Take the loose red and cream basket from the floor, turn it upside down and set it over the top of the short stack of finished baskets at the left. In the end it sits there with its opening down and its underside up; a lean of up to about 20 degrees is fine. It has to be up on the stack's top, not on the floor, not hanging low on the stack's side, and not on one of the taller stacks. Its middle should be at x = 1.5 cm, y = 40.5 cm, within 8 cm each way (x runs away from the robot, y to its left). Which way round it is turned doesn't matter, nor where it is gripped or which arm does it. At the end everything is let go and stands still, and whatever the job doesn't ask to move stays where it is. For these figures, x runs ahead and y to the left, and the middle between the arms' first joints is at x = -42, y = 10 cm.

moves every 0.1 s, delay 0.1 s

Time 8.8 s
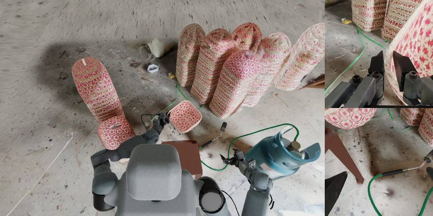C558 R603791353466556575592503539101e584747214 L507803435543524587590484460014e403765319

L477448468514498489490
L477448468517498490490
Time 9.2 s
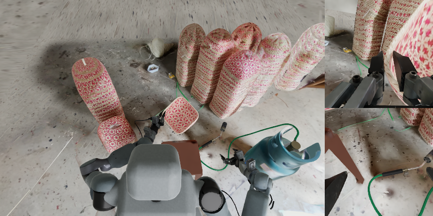C558 R603791353466556575592503539101e584747214 L496780423541496591589479459014e391766306

L474454463520495497490
L474456464521493500490
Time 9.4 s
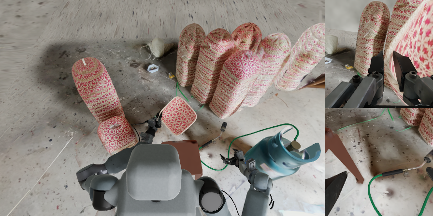C558 R603791353466556575592503539101e584747214 L490769416538481591590482459014e388767298

L478457464521491502490
L479459464520490505490e502509468
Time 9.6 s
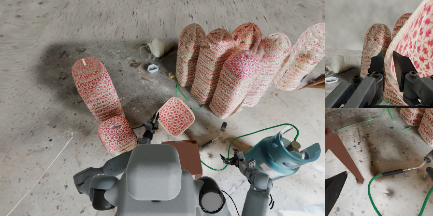C558 R603791353466556575592503539101e584747214 L485759409532466588592490462014e386767293

L481463466519489507490e505510467
L480466469518488507490
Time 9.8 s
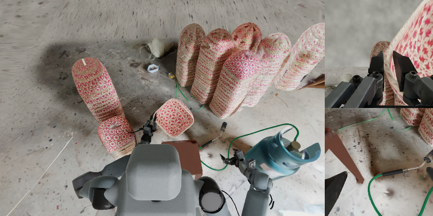C558 R603791353466556575592503539101e584747214 L480750402528453584595500468014e386768287

L482469469518487508490
L483470469519487510490
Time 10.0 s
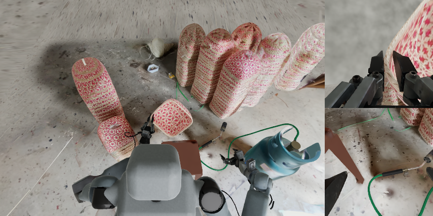C558 R603791353466556575592503539101e584747214 L476742395523443579597509478014e386769283

L485474471518487511490
L484475472518486511490e505504481
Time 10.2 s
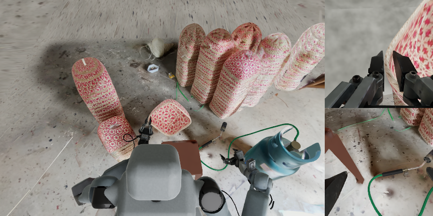C558 R603791353466556575592503539101e584747214 L473735389521433572598519490014e386770280

L484478473517486512490e504503481
L484481475516486512490
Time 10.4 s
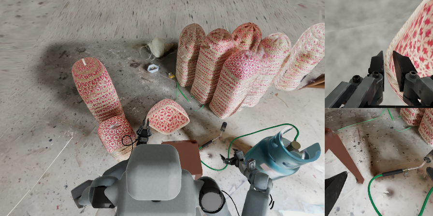C558 R603791353466556575592503539101e584747214 L469729382520425563596528503014e386770276

L485482476517486513490
L486483477517485514490
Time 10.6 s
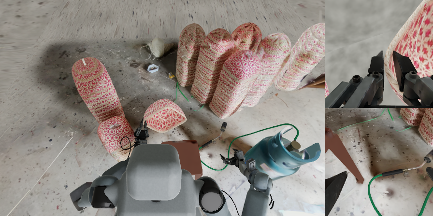C558 R603791353466556575592503539101e584747214 L466724376521419555592535516014e386769274

L487486479515485515490
L488486479514485515490
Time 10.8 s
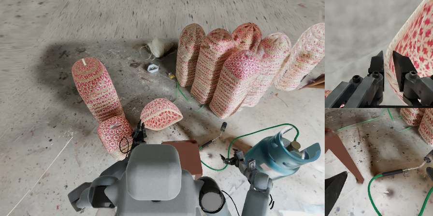C558 R603791353466556575592503539101e584747214 L464720371524415547586541531014e384768273

L488486479514485515490e492492483
L489487480514485515490e493492481
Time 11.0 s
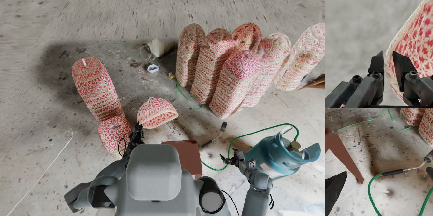C558 R603791353466556575592503539101e584747214 L462717367529413540577546545014e381766271

L489490482512484516490
L490490483512484516490
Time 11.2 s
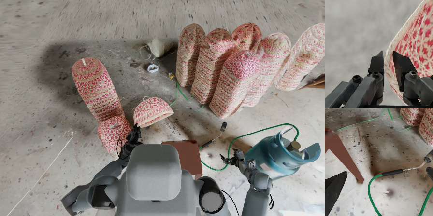C558 R603791353466556575592503539101e584747214 L460714362535413535565549558014e379764268

L490492484512484516490
L491493485511483517490e486482482
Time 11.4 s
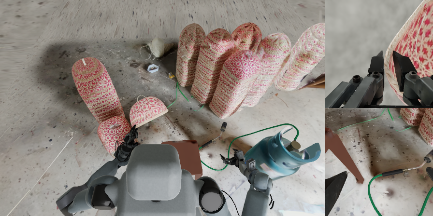C558 R603791353466556575592503539101e584747214 L458712359541414531552550569013e375759265

L491496487511483517490e487481480
L490499489510483517490
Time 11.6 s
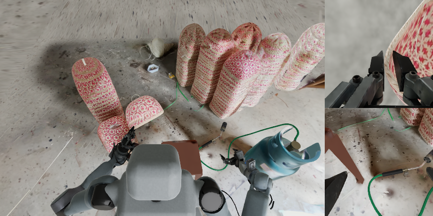C558 R603791353466556575592503539101e584747214 L456711356548417530536549579013e372755262

L490503492510483517490
L491505493509484517490
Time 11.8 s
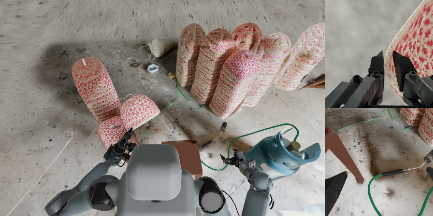C558 R603791353466556575592503539101e584747214 L455711354554421530519546587013e368750259

L490510497509483518490
L490514498509483518490e494481481
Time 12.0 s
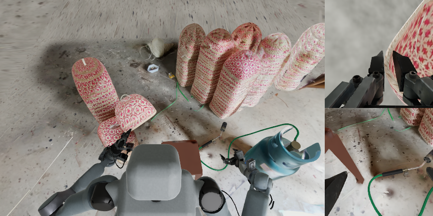C558 R603791353466556575592503539101e584747214 L453712352560426531503540591013e365745257

L489521501507483517490e501490476
L486526503507481517490
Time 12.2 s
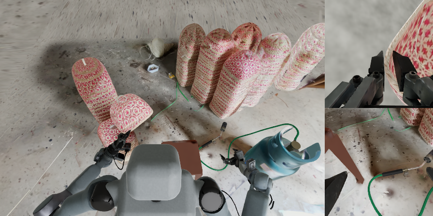C558 R603791353466556575592503539101e584747214 L452715352566432533487533593013e364741254

L485534504506480517490
L486539505505481517490e515505470
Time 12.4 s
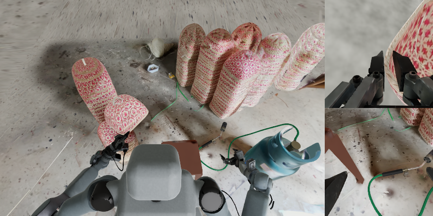C558 R603791353466556575592503539101e584747214 L450721353568438539469525592013e364739249

L486546506504480516490e525516466
L482547509504478515490
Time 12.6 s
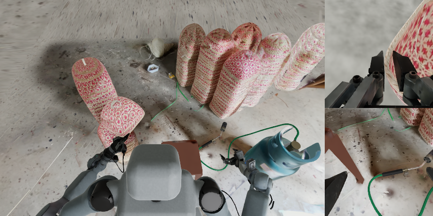C558 R603791353466556575592503539101e584747214 L448729354570445546455516588013e367740244

L485546508502481514490
L487542508501484512490e542530470
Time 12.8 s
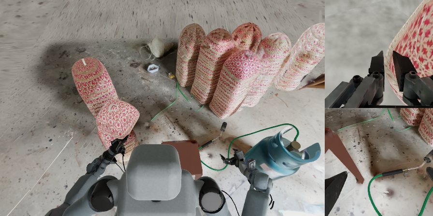C558 R603791353466556575592503539101e584747214 L446739355568452555441507580013e372744238

L489534507502486509490e544530475
L489528506501488507490
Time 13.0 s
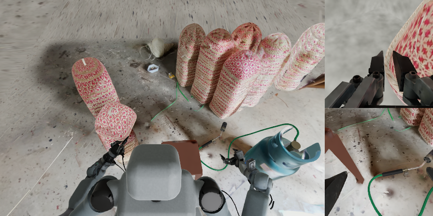C558 R603791353466556575592503539101e584747214 L444748357566457561432501574013e380749232

L493518504501493505490
L495512502501496503490e529517491
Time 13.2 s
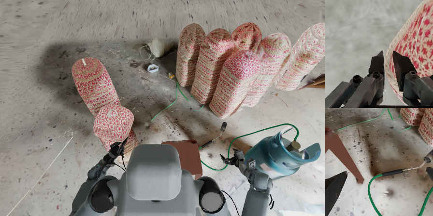C558 R603791353466556575592503539101e584747214 L443752358564459565427497569013e386753229

L498506501e524515493
L497501501
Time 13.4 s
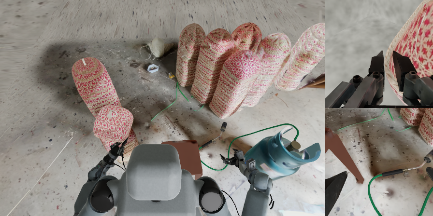C558 R603791353466556575592503539101e584747214 L442755358563460566426495567013e390756228

hold
hold
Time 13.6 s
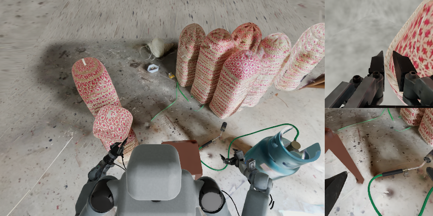C558 R603791353466556575592503539101e584747214 L442755359563460567426495567013e392757227

hold
L499506499499499499490
L499511498499498498490
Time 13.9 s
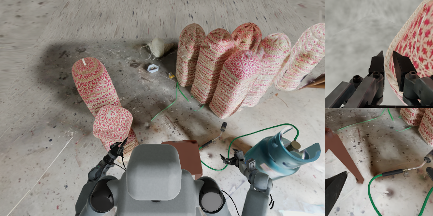C558 R603791353466556575592503539101e584747214 L442755359562460567426495567013e392757227

L499516497499498498490e530515494
L499519497499498498490e536519494
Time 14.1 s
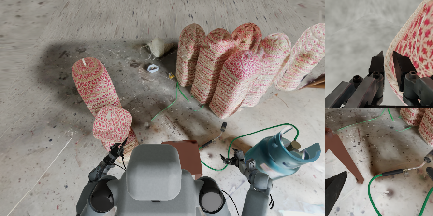C558 R603791353466556575592503539101e584747214 L442757358561459568425496566013e395758226

L496516500499497498490
L497515500
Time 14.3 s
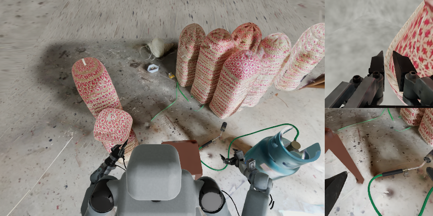C558 R603791353466556575592503539101e584747214 L441761358559459569424498564013e401762225

L500512500e526513501
L500510500e533516501
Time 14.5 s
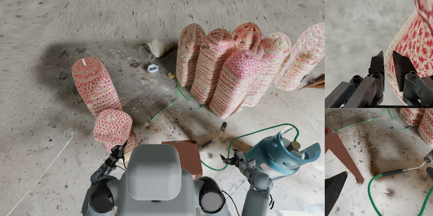C558 R603791353466556575592503539101e584747214 L441763358559459569423498564013e404763225

L497506501
L498506501
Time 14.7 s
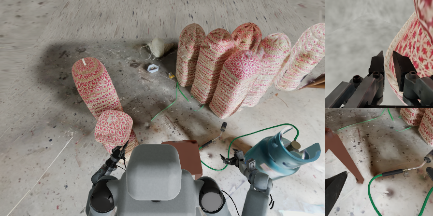C558 R603791353466556575592503539101e584747214 L441765358559459569423499564013e410766226

L500505500e519508502
L500505500e522509502
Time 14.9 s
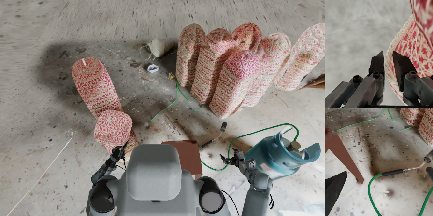C558 R603791353466556575592503539101e584747214 L441766358559459569423498564013e412767226

L499503501
L499502501
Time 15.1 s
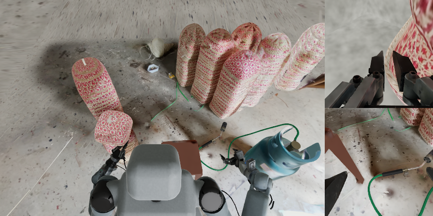C558 R603791353466556575592503539101e584747214 L441766358559459569423498564013e415769226

hold
hold
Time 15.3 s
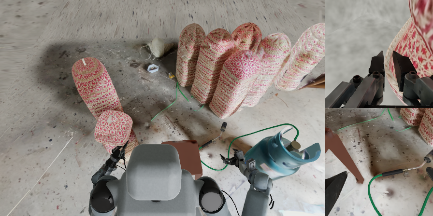C558 R603791353466556575592503539101e584747214 L441766358559459569423498564013e416769226

L500501500499499499515
L500501501499499499515
L500504500500500499513
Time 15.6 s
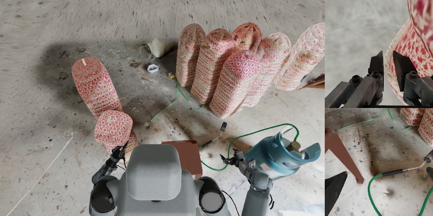C558 R603791353466556575592503539101e584747214 L441767358558459570423499564019e416769226

L499507499499500500500
L499512498
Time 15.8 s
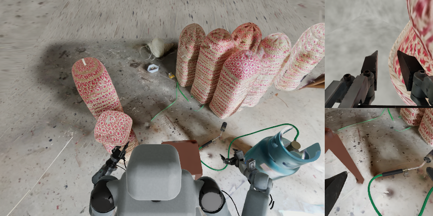C558 R603791353466556575592503539101e584747214 L441767358558459570423499564027e416769226

L499515496498500500500e505501499
L497516492497500499500
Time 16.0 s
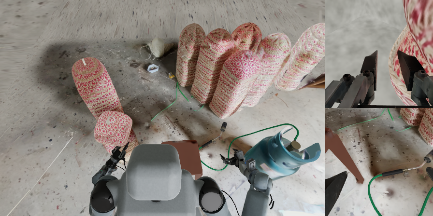C558 R603791353466556575592503539101e584747214 L441770357558460571423500564027e416769226

L494515489496499499500
L492513479496499500500
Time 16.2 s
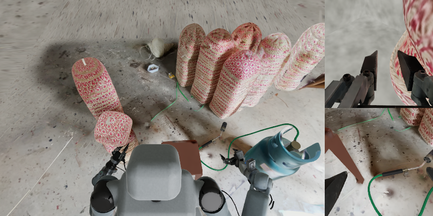C558 R603791353466556575592503539101e584747214 L440773356558461571423501564027e417769225

L491510471496499500500
L489502462495499500513
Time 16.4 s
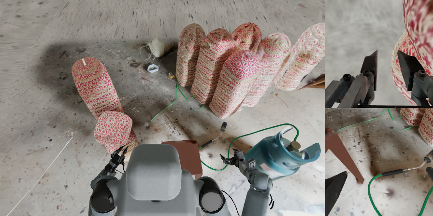C558 R603791353466556575592503539101e584747214 L438775351558463573423503563027e417766222

L489495456495499500513
L498495460497500500539
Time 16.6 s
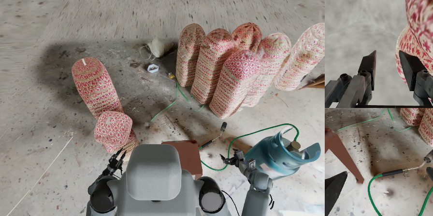C558 R603791353466556575592503539101e584747214 L435775343557465574422505563034e417761216

L506498467499500500533e504477478
L510499476500500500540e504483484
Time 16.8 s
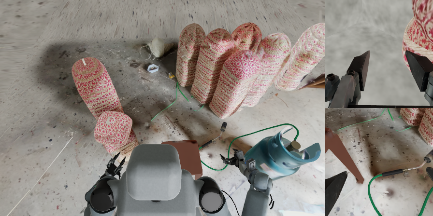C558 R603791353466556575592503539101e584747214 L435774335557467575422506562057e418756210

L513500481499500500536
L509499491500500499526
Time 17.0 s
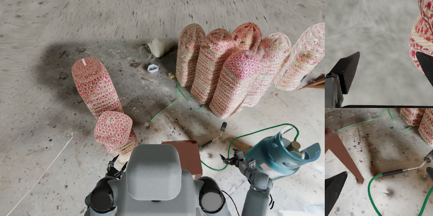C558 R603791353466556575592503539101e584747214 L437774331558467575422506562082e419753208

L504500497500500499512
hold
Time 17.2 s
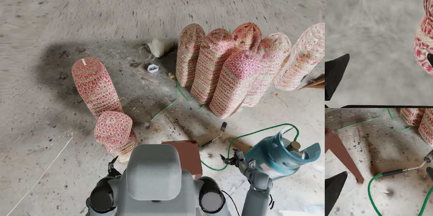C558 R603791353466556575592503539101e584747214 L438774329558467575422506563100e420751206

hold
hold
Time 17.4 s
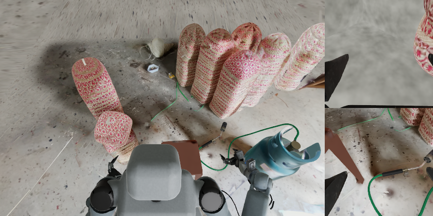C558 R603791353466556575592503539101e584747214 L438774329558467575422506563101e420751206

hold
hold
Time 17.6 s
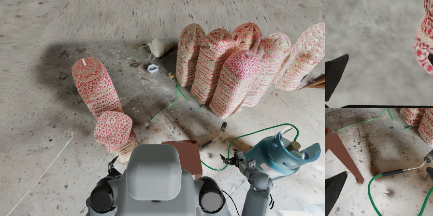C558 R603791353466556575592503539101e584747214 L438774329557467575422506563101e420751206

hold
hold
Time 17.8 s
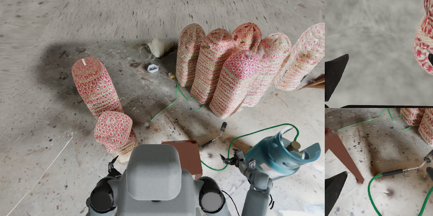C558 R603791353466556575592503539101e584747214 L438774329557467575422506562101e420751206

hold
hold
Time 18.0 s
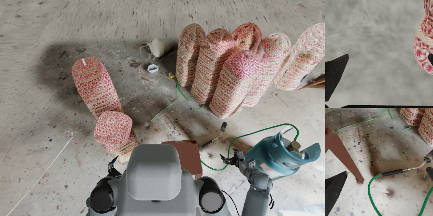C558 R603791353466556575592503539101e584747214 L438774329557467575422506562101e420751206

hold
hold
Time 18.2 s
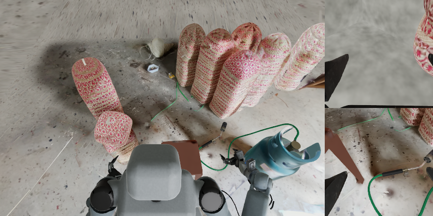C558 R603791353466556575592503539101e584747214 L438774329557467575422506562101e420751206

hold
hold
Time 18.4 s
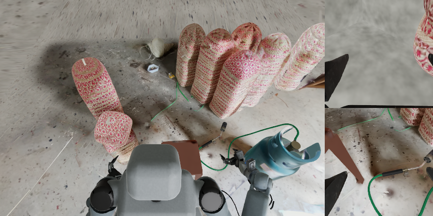C558 R603791353466556575592503539101e584747214 L438774329557467575422506562101e420751206

done
